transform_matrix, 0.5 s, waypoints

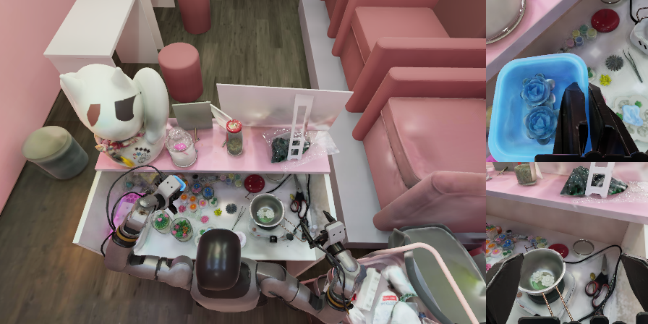R 166 -275 331, 88 38 -27, 39 -92 -1, 82. L 267 174 293, 62 -42 -67, -67 -73 -15, 4. Camera -102 -50 1135, 51 1 -86, 2 -100 1
right matrix: 0.252 0.395 0.883 0.166 0.093 -0.919 0.384 -0.275 0.963 -0.015 -0.268 0.331; gripper: 0.082
left matrix: 0.420 -0.667 0.615 0.267 -0.539 -0.729 -0.423 0.174 0.731 -0.154 -0.665 0.293; gripper: 0.004

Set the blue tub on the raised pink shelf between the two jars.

right matrix: 0.253 0.395 0.883 0.166 0.094 -0.918 0.384 -0.275 0.963 -0.014 -0.269 0.331
left matrix: 0.181 -0.886 0.426 0.317 -0.654 -0.432 -0.621 0.058 0.735 -0.166 -0.658 0.337; gripper: 0.000
